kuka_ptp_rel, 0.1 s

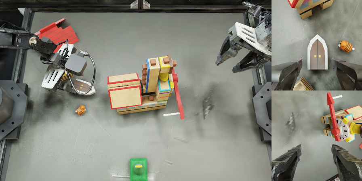R joints -32 -38 42 20 66 60, 62 -227 222, -11 47 -87, 13 88 46, 53. L joints 31 -14 56 -33 36 78, 85 205 59, -14 -41 -90, -95 32 0, 54. Camera -267 12 839, 38 0 -92, 1 -100 0

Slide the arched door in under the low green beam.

R: GRIP(54.3)
L: PTP_REL {A1 -0.48, A2 0.92, A3 0.06, A4 -0.83, A5 -1.00, A6 0.55}
L: GRIP(54.0)
